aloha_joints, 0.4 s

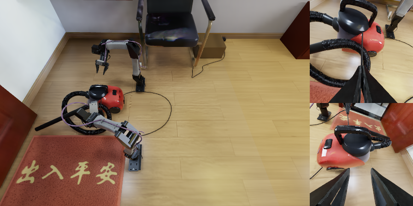R joints -10 88 81 -76 -55 -102, 300 -263 264, 22 79 -57, 95 -5 29, 46. L joints -28 80 64 -39 42 36, 247 92 224, 7 -79 -61, -98 -16 10, 4. Camera -146 661 1146, 0 -57 -82, -100 0 0
[-0.491, 1.392, 1.114, -0.683, 0.729, 0.636, 0.04, -0.177, 1.530, 1.418, -1.333, -0.964, -1.779, 0.51]

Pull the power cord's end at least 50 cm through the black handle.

[-0.464, 1.458, 1.209, -0.689, 0.783, 0.744, 0.00, -0.177, 1.530, 1.418, -1.333, -0.964, -1.779, 0.51]
